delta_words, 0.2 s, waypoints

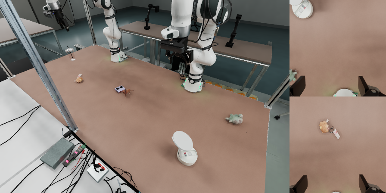R -721 401 1365, 5 100 8, -78 -1 63, 89. L 189 398 713, 11 99 8, -78 4 62, 89. Camera 892, 0 66 75, 100 0 0

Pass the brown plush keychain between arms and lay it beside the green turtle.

R left 4 down 45 near 28
